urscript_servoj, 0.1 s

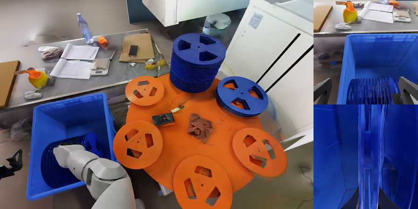R joints -33 -2 73 46 88 30 53, 520 80 -166, 19 -10 -98, -3 99 -11, 18. L joints -30 3 3 -126 5 26 0, 449 250 184, 94 1 -35, 2 -100 0, 89. Torso joints -485. Base. Camera 149 -329 812, 55 -14 -83, -23 -97 1
servoj([-0.5687, -0.0325, 1.2665, 0.8036, 1.5365, 0.5183, 0.9332]) # right
rq_move(205) # right
servoj([-0.5316, 0.0587, 0.0525, -2.2063, 0.0829, 0.4612, -0.0084]) # left
rq_move(2) # left
set_torso([-0.485])
set_base([0.000, 0.000, 0.0000])

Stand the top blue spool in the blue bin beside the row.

servoj([-0.5730, -0.0209, 1.2701, 0.7846, 1.5385, 0.5186, 0.9303]) # right
rq_move(255) # right
set_base([0.000, 0.000, -0.0006])
